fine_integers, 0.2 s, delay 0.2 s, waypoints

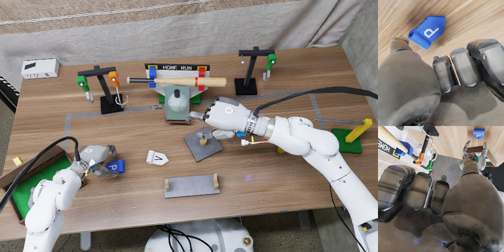R 511 -1 272, 28 57 -78, -63 -50 -59, 37, tips -52 -136 240, -48 -183 240, -21 -138 141, 0 -139 138, 20 -145 131. L 511 289 59, 1 -14 -99, 100 7 0, 61, tips -59 125 237, -57 198 237, -21 140 139, 0 142 135, 20 148 127. Camera 115 69 1030, 47 -6 -88, -13 -99 0
51082,-74,27246,-22626,9664,-475,3747,-5176,-13620,24015,-4790,-18276,24012,-2061,-13773,14087,32,-13908,13789,2004,-14501,13069,51128,28861,5915,20767,22197,-1453,6144,-5869,12520,23701,-5733,19807,23706,-2054,13989,13946,25,14174,13546,1951,14776,12712

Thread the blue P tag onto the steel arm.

51062,-50,27217,-22678,9544,-428,4167,-5177,-13624,24014,-4762,-18185,23995,-2061,-13774,14087,32,-13906,13790,2004,-14502,13069,51496,27805,3915,21324,21813,-1251,6325,-5846,12583,23701,-5702,19729,23708,-2057,13995,13939,25,14174,13545,1951,14777,12712
